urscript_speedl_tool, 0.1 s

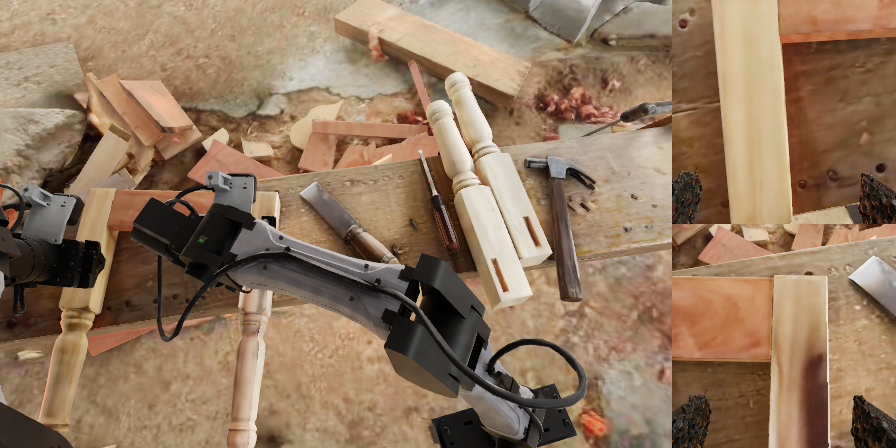R -147 675 305, 0 80 60, 100 2 -2, 72. L -406 682 255, -2 94 35, 99 6 -9, 80. Camera 799, 0 91 42, 100 0 0

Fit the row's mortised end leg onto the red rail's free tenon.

speedl(in_tool([0.000, 0.000, 0.000, 0.00, 0.00, 0.00]), a=5) # right
rq_move(58) # right
speedl(in_tool([0.004, -0.007, 0.003, 0.00, 0.00, 0.00]), a=5) # left
rq_move(37) # left
